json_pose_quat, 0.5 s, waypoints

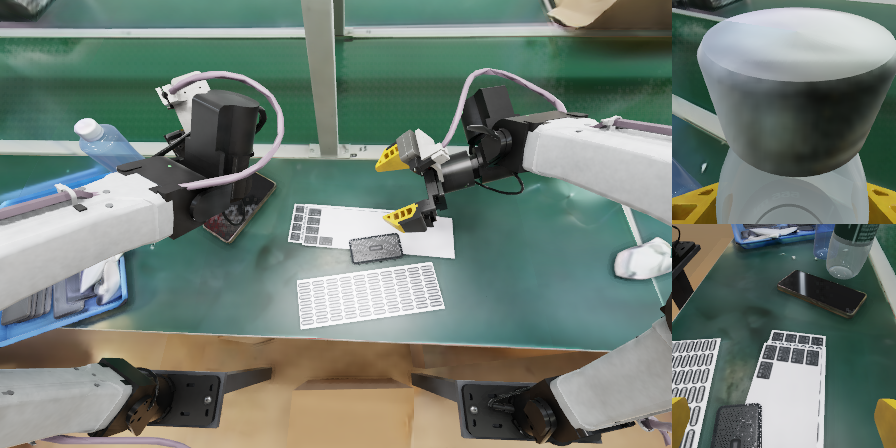R 327 -73 143, -9 92 -39, 100 10 -2, 93. L 414 232 193, 80 48 -36, 50 -86 -4, 60. Camera 70 -4 579, 41 3 -91, 3 -100 -2
{"right": {"position": [0.327, -0.073, 0.143], "rotation": [0.413, -0.564, -0.614, -0.366], "gripper": 0.093}, "left": {"position": [0.414, 0.232, 0.193], "rotation": [0.163, -0.800, -0.205, -0.540], "gripper": 0.060}}

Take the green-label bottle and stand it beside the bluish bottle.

{"right": {"position": [0.328, -0.087, 0.124], "rotation": [0.348, -0.559, -0.697, -0.285], "gripper": 0.094}, "left": {"position": [0.426, 0.309, 0.176], "rotation": [0.292, -0.709, -0.398, -0.505], "gripper": 0.019}}
